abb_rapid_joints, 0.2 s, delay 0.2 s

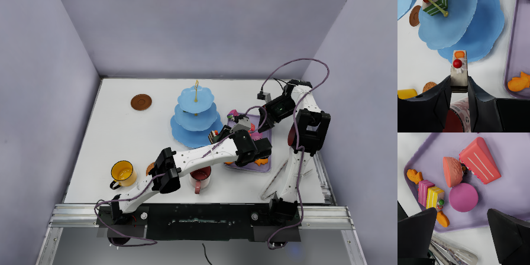R joints -11 130 111 -83 -39 -58, 385 -295 79, -4 64 -76, 67 -55 -50, 80. L joints -72 136 136 -90 -60 -55, 262 -68 176, 83 27 -49, -1 -87 -50, 24. Camera -165 19 933, 52 -1 -86, 0 -100 2
T_ROB_R: MoveAbsJ [-10.6,130.2,111.4,-83.1,-38.9,-57.8], vmax, fine, tool0;
T_ROB_R: g_MoveTo 80.0;
T_ROB_L: MoveAbsJ [-71.8,136.1,136.5,-89.9,-60.4,-54.8], vmax, fine, tool0;
T_ROB_L: g_MoveTo 23.7;

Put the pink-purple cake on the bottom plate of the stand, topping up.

T_ROB_R: MoveAbsJ [-10.3,130.1,110.5,-81.5,-38.4,-58.5], vmax, fine, tool0;
T_ROB_R: g_MoveTo 80.1;
T_ROB_L: MoveAbsJ [-71.1,131.2,119.9,-77.4,-79.1,-90.6], vmax, fine, tool0;
T_ROB_L: g_MoveTo 0.0;
